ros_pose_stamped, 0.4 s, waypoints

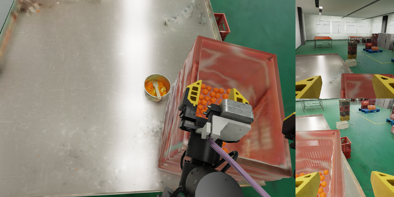R 280 -267 548, 92 -33 -20, -34 -94 2, 60. L 302 34 657, 93 -29 23, -31 -95 6, 60. Camera 147 199 941, 43 -11 -89, -4 -99 10
right_pose: {position: {x: 0.2797, y: -0.2665, z: 0.5478}, orientation: {x: 0.763, y: -0.124, z: 0.623, w: 0.118}}
right_gripper: {position: 0.0596}
left_pose: {position: {x: 0.3020, y: 0.0341, z: 0.6572}, orientation: {x: 0.616, y: -0.073, z: 0.771, w: 0.144}}
left_gripper: {position: 0.0595}

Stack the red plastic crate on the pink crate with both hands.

finished: true
